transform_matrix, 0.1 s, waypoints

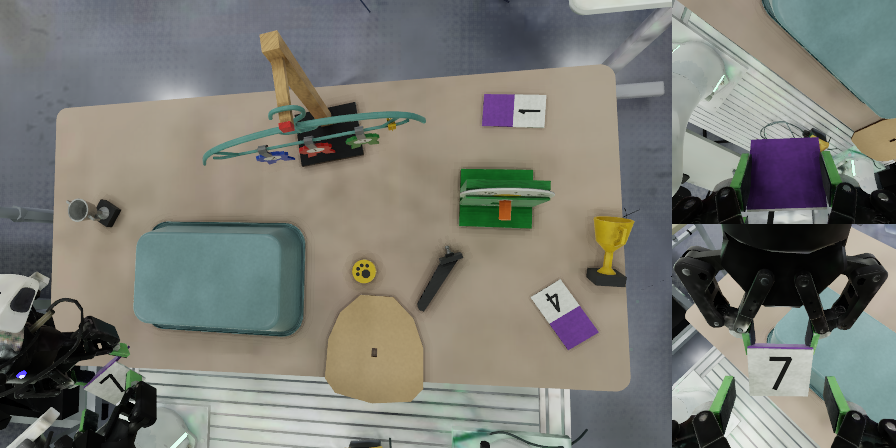R 248 230 290, 46 52 -72, 67 -74 -11, 80. L 281 263 261, -35 -16 -92, 66 -74 -12, 61. Camera 467 -210 860, 5 19 -98, 1 -98 -19
right matrix: 0.590 0.666 0.457 0.248 0.427 -0.738 0.523 0.230 0.685 -0.114 -0.719 0.290; gripper: 0.080
left matrix: 0.664 0.662 -0.347 0.281 0.653 -0.740 -0.162 0.263 -0.364 -0.119 -0.924 0.261; gripper: 0.061

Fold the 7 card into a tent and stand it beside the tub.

right matrix: 0.597 0.663 0.451 0.234 0.431 -0.740 0.517 0.209 0.676 -0.114 -0.728 0.310
left matrix: 0.755 0.575 -0.315 0.281 0.561 -0.815 -0.143 0.273 -0.339 -0.069 -0.938 0.221; gripper: 0.021
